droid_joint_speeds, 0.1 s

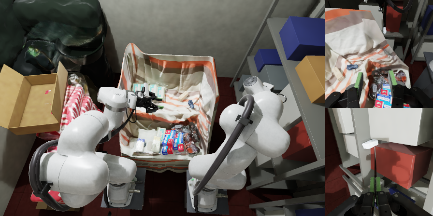R joints -12 2 -23 -134 -59 143 16, 421 -643 222, -3 -63 -78, -2 -78 63, 5. L joints -9 -31 5 -159 -76 118 124, 371 28 330, 16 -89 -43, -98 -17 0, 50. Camera -193 -9 1240, 51 3 -86, 5 -100 0

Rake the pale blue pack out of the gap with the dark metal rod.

[0.00, 0.00, -0.01, 0.00, 0.00, 0.00, 0.00, 1.00, 0.00, 0.00, 0.00, 0.00, 0.00, 0.00, 0.00, 0.45]
